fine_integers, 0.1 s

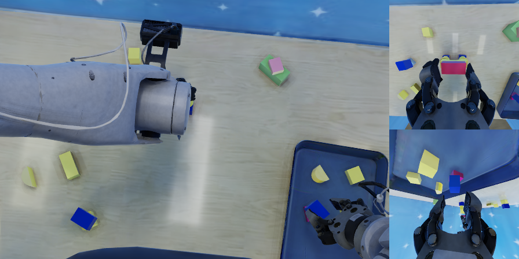R 294 -236 76, 29 31 -91, -74 67 0, 45. L 486 83 118, 42 2 -91, 3 -100 -1, 58. Camera 197 -4 1020, 23 3 -97, 14 -99 0
29371,-23597,7643,-11042,24958,2440,4477,48643,8334,11798,-30533,-469,-6781,5799

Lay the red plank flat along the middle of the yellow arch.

29373,-23574,7654,-11069,24964,2428,4494,48640,8328,10971,-30550,-502,-6803,4168
